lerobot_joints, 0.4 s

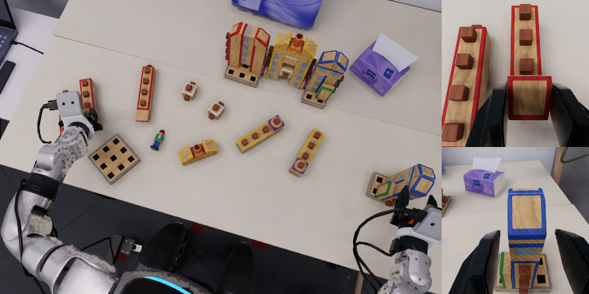R joints -22 -53 -11 17 43 27 18, 408 -347 153, 96 3 -28, 3 -100 -1, 48. L joints -5 67 -1 13 -86 29 30, 292 433 51, 60 45 -66, 59 -80 -1, 31. Camera 137 -22 857, 26 12 -96, 43 -90 0
{"right_j1.pos": -21.8, "right_j2.pos": -52.8, "right_j3.pos": -10.8, "right_j4.pos": 16.8, "right_j5.pos": 42.7, "right_j6.pos": 27.3, "right_j7.pos": 17.6, "right_grip.pos": 58, "left_j1.pos": -4.9, "left_j2.pos": 66.7, "left_j3.pos": -1.0, "left_j4.pos": 13.3, "left_j5.pos": -86.2, "left_j6.pos": 28.6, "left_j7.pos": 29.8, "left_grip.pos": 37}

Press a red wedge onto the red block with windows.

{"right_j1.pos": -21.8, "right_j2.pos": -52.8, "right_j3.pos": -10.8, "right_j4.pos": 16.8, "right_j5.pos": 42.7, "right_j6.pos": 27.3, "right_j7.pos": 17.6, "right_grip.pos": 60, "left_j1.pos": -6.0, "left_j2.pos": 67.1, "left_j3.pos": -1.3, "left_j4.pos": 15.9, "left_j5.pos": -88.2, "left_j6.pos": 32.7, "left_j7.pos": 28.5, "left_grip.pos": 0}
